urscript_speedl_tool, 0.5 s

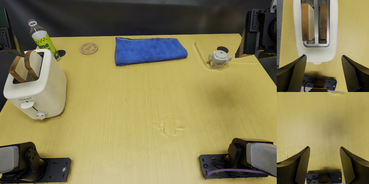R 311 280 332, 3 76 65, 100 0 -5, 60. L -358 275 323, -10 79 60, 98 -3 21, 68. Camera 557, 0 82 58, 100 0 0

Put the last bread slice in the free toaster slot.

speedl(in_tool([0.000, 0.000, 0.000, 0.00, 0.00, 0.00]), a=5) # right
rq_move(78) # right
speedl(in_tool([0.002, 0.001, 0.003, 0.00, -0.01, 0.00]), a=5) # left
rq_move(51) # left
